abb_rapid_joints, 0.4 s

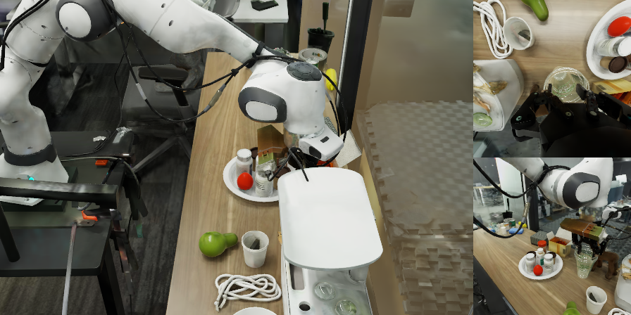R joints -4 39 -11 -87 10 129 -20, 707 -160 110, 7 2 -100, -1 100 2, 58. Camera 582 -1122 973, -3 79 -61, 100 4 0
MoveAbsJ [-4.4,39.0,-11.1,-87.5,9.9,128.9,-20.2], vmax, fine, tool0;
g_MoveTo 57.6;

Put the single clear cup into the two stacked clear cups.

MoveAbsJ [-4.3,38.3,-11.0,-90.0,10.1,131.7,-20.7], vmax, fine, tool0;
